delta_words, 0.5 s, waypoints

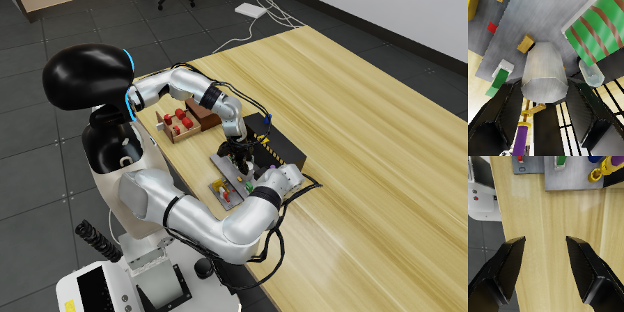R 89 669 407, -16 96 22, 84 1 54, 43. L 42 729 576, 25 96 -8, 24 1 97, 37. Camera 790, 0 76 65, 100 0 0

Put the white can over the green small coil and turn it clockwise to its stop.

R right 0 open 1 L near 1 cw 1 open 13
